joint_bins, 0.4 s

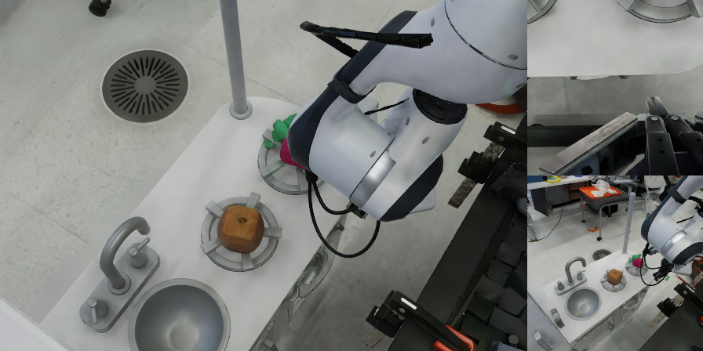R joints -17 75 18 -101 78 194 87, 485 -66 66, 14 2 -99, 2 -100 -2, 1. Camera 363 382 1061, 25 -35 -90, -81 -59 0

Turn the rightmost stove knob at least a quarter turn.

152 157 105 162 122 108 149 1
